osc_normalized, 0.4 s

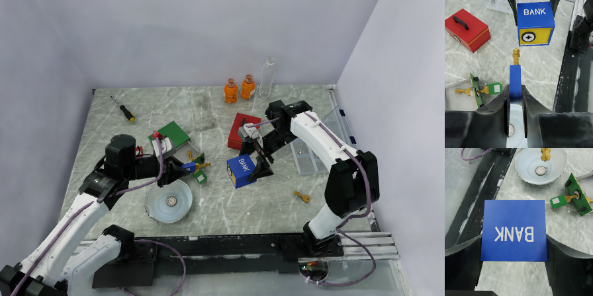R 205 -88 204, -35 81 -47, 93 34 -12, 74. L 187 95 242, 29 -91 -31, -94 -33 9, 14. Camera -175 -1 952, 52 -2 -85, -3 -100 0

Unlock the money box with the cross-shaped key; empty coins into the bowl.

[0.001, 0.005, 0.005, -0.002, -0.005, 0.005, 0.26, 0.001, 0.001, -0.005, 0.000, 0.000, 0.000, 1.00]
